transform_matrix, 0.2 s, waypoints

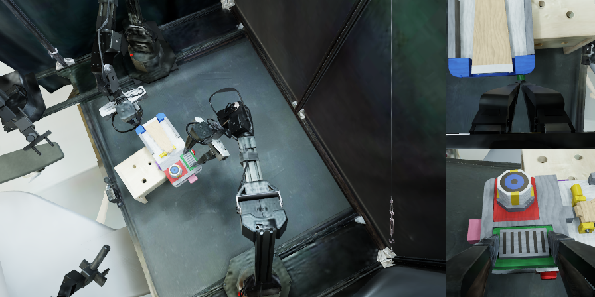R -25 -38 174, -85 -15 -50, -16 99 -2, 43. L -131 158 145, 4 -46 -89, -99 -12 1, 0. Camera -40 -298 1037, 13 27 -95, 90 -44 0
right matrix: -0.496 -0.165 -0.852 -0.025 -0.067 0.986 -0.151 -0.038 0.866 -0.018 -0.500 0.174; gripper: 0.043
left matrix: 0.115 -0.992 0.045 -0.131 -0.878 -0.123 -0.463 0.158 0.465 0.014 -0.885 0.145; gripper: 0.000

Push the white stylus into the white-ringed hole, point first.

right gripper: 0.000
left matrix: 0.114 -0.992 0.053 -0.130 -0.876 -0.125 -0.466 0.166 0.469 0.006 -0.883 0.150
